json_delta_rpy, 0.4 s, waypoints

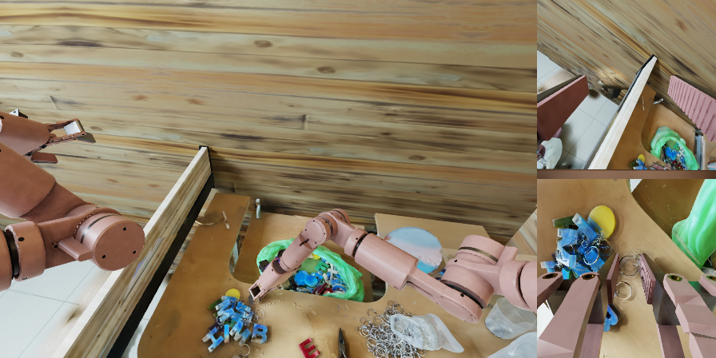R 432 31 27, 4 42 -91, 56 -76 -33, 23. L 527 406 462, 79 -1 -62, 28 -88 37, 81. Base. Camera 57 0 743, 79 -1 -61, -1 -100 0

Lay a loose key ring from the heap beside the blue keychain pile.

{"right": {"position": {"x": -0.2, "y": 0.3, "z": 0.5}, "rotation": {"roll": 0.0, "pitch": -0.1, "yaw": 0.0}, "grip": 0.46}, "left": {"position": {"x": -0.1, "y": 0.3, "z": 0.1}, "rotation": {"roll": -0.1, "pitch": -0.1, "yaw": 0.1}}}
